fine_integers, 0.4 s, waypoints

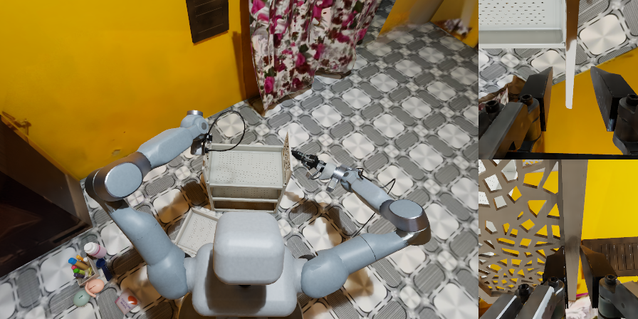R 557 -239 563, 53 85 0, 0 0 100, 14. L 594 180 591, 42 -1 -91, 2 100 0, 31. Camera -104 22 1591, 52 -1 -86, 1 -100 1
55717,-23932,56292,5471,19091,19077,1406,59397,17956,59097,298,27033,-70,3142

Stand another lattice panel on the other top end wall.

55785,-24121,55366,5510,19090,19068,0,59398,17971,59096,289,27038,-70,3248
